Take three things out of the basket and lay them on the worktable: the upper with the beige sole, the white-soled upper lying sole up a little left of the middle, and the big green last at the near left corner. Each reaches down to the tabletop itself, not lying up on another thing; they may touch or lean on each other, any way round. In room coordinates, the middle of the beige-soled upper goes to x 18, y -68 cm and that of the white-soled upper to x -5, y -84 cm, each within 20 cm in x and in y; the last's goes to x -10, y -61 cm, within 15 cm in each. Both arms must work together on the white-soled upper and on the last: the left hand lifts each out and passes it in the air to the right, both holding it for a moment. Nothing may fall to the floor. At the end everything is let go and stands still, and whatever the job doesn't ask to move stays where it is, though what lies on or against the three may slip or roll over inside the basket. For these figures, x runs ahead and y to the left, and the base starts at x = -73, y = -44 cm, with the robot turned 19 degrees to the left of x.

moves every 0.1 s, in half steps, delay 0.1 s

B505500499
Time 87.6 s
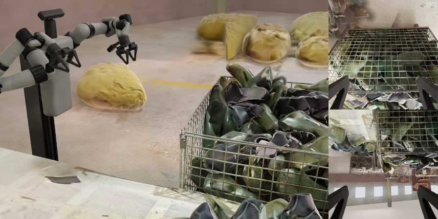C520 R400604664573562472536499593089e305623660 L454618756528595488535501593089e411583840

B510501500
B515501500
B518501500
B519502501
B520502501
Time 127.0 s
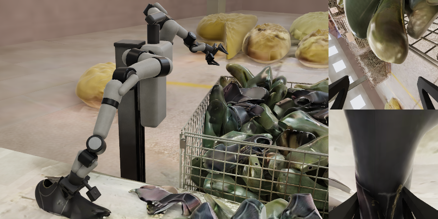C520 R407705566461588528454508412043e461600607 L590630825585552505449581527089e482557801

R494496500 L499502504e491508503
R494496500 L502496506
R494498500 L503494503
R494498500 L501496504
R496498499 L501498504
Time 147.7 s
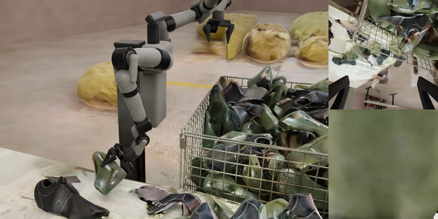C520 R439699598421553469547585525083e461582609 L562580692499588453599509514089e544556782

R468512481491498511490
R468500479491496511490
R467490477491498511490
R468484475491498511490
R470482474491498509490
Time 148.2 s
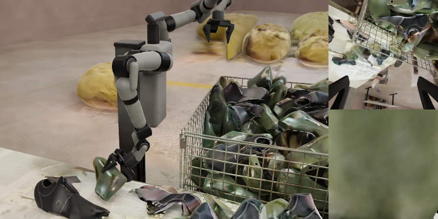C520 R439705599421553469547585525083e461588608 L562580692499588453599509514089e544556782

R469482477491498509490
R471482476491498509490
R471482476491496509490
R475482481492498509490
R482488489496500506490
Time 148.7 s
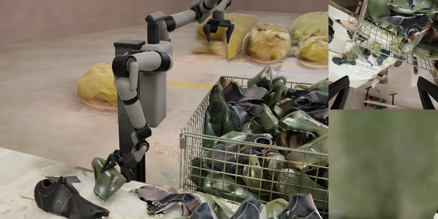C520 R438703596420550466545586523083e461588608 L562580692499588453599509514089e544556782

R491496497
R496498499
R496498499
hold
hold
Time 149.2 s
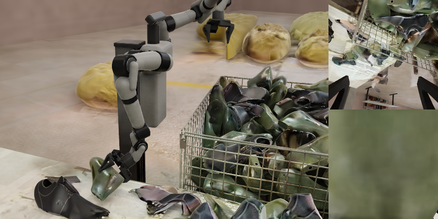C520 R436703596419549466544587522083e461588608 L562580692499588453599509514089e544556782

hold
R499504498
R500510500
R502512499
R508516504
R507518502
R506516500
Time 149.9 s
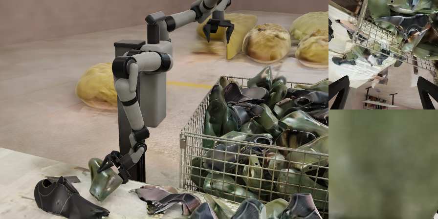C520 R435704596419547466543588521083e461589608 L562580692499588453599509514089e544556782

R506516500
R507516502
R507516502
R509516501
R500500500500500500490
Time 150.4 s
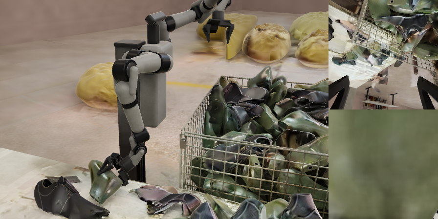C520 R435706596419547466542588521083e461592608 L562580692499588453599509514089e544556782

hold
hold
R504504501
R507504502501500497514
R506504500500500500508
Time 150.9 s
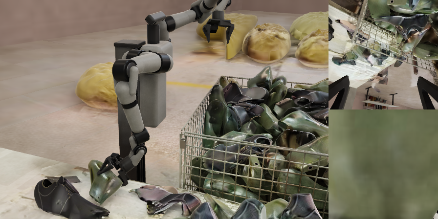C520 R435706595418546466542589521083e461592608 L562580692499588453599509514089e544556782

R504502501500500500508
R503504503
R503504503
R503504501
R503502501
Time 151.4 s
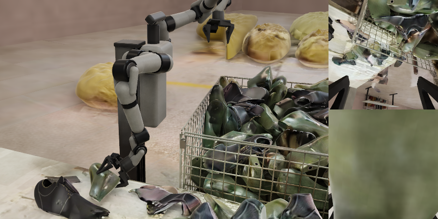C520 R435706595418546466541589520091e461592608 L562580692499588453599509514089e544556782

R510504505
R518506509
R530508515
R540508520
R558506527
R573504535
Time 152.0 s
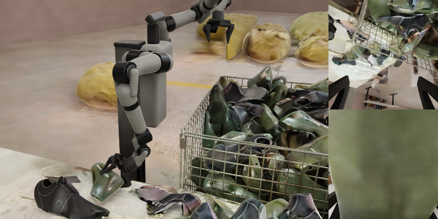C520 R439707597417544465539590520091e462594607 L562580692499588453599509514089e544556782

R575498536504500494500
R570490534504500492500
R546452525509500482500
R528418514513502470500
R511392501514502466500
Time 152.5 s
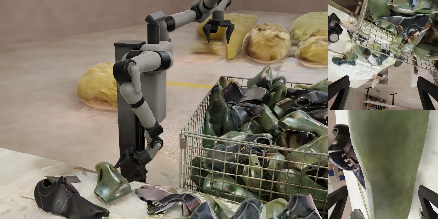C520 R453701603422552467547585524091e462589609 L562580692499588453599509514089e544556782

R509390495511502465500
R511412503511502471500
R509434503508502479500
R509470508506500485500
R507494515506500492500
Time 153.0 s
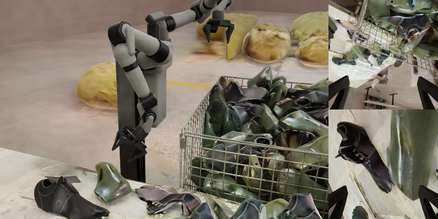C520 R454679601434570472564571529091e457559621 L562580692499588453599509514089e544556782

R508504512
R510506511
R509508514
R508506512
R508504510
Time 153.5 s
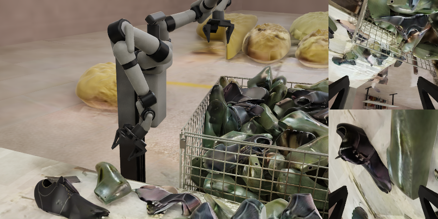C520 R454679602435571473565570529091e457557622 L562580692499588453599509514089e544556782

R504504507
R501502504
hold
hold
hold
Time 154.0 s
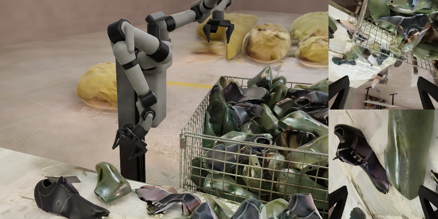C520 R454679603436572473566569530091e457557622 L562580692499588453599509514089e544556782

hold
hold
hold
hold
hold
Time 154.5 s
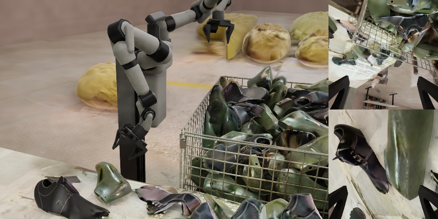C520 R454679603436572473566569530091e457557622 L562580692499588453599509514089e544556782

hold
hold
hold
hold
hold
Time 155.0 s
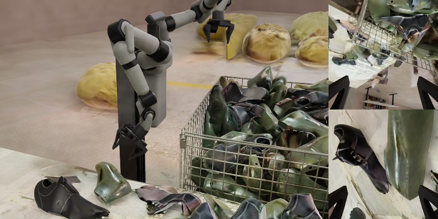C520 R454679603436572473566569530091e457557622 L562580692499588453599509514089e544556782

done
